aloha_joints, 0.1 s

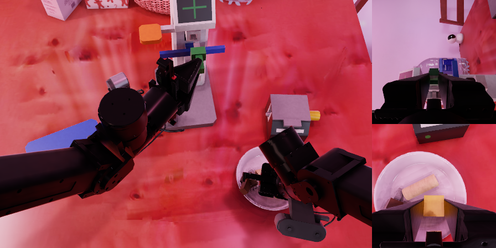R joints 32 83 40 -32 12 -139, 246 -187 28, 33 -2 -95, -16 -99 -3, 30. L joints -41 99 48 52 -4 -90, 387 -13 219, 80 -60 1, 1 0 -100, 14. Camera 0 0 711, 48 1 -88, 2 -100 0
[-0.718, 1.733, 0.833, 0.906, -0.070, -1.568, 0.16, 0.558, 1.442, 0.695, -0.553, 0.205, -2.419, 0.34]

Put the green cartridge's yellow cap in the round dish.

[-0.705, 1.751, 0.849, 0.903, -0.066, -1.570, 0.00, 0.563, 1.435, 0.687, -0.556, 0.229, -2.420, 0.00]
